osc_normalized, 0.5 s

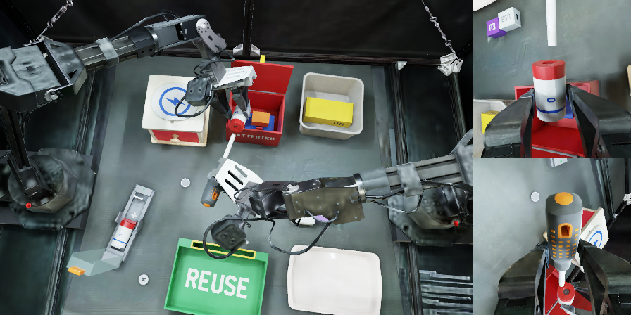R -5 48 201, 29 59 -76, 39 65 65, 29. L 164 11 159, -53 -38 -76, 7 87 -49, 32. Camera -182 12 923, 30 0 -95, 4 -100 1

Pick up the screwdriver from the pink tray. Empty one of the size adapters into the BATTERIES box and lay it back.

[0.022, -0.006, -0.008, 0.001, 0.003, 0.001, 0.57, -0.009, -0.001, -0.033, 0.012, 0.004, 0.010, 0.44]
